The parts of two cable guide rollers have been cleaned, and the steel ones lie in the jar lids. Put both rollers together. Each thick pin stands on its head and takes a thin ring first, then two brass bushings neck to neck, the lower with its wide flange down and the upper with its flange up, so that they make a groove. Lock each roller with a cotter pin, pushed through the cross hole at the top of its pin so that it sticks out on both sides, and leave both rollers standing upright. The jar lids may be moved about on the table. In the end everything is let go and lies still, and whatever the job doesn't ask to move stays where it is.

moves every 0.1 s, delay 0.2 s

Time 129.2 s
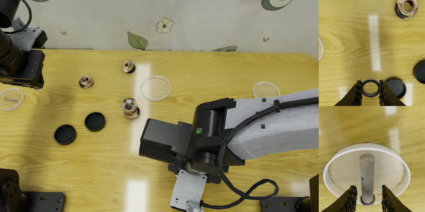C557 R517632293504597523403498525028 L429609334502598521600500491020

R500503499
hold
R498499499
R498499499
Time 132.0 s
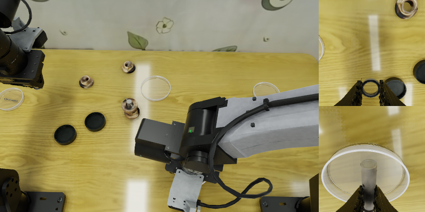C557 R516630293506597522403500525012 L429609334502598521600500491020

R509477513491527518490
R506485514490530520490
R502491512489529523490
R496495512490529525490
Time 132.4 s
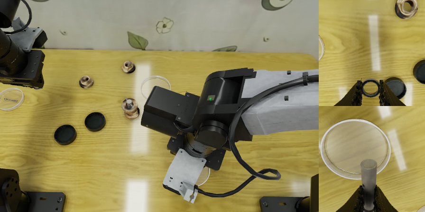C557 R517622299495599516413488547012 L429609334502598521600500491020

R491493515491529529490
R485490517492529531490
R484486520492528534490
R482484522493527535490
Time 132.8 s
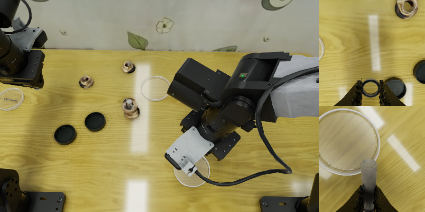C557 R519622303480597510436479574012 L429609334502598521600500491020

R482483524493526537490
R480481526494524538490
R480478528494523540490
R479475530495521541490
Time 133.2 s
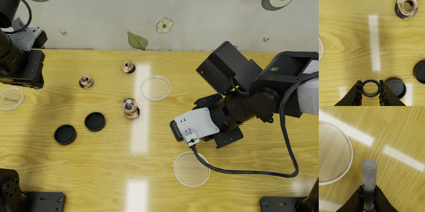C557 R519621310458590511468474591012 L429609334502598521600500491020

R480473532496519543490
R480472533497516544490
R481472533497513545490
R482473534497510546490
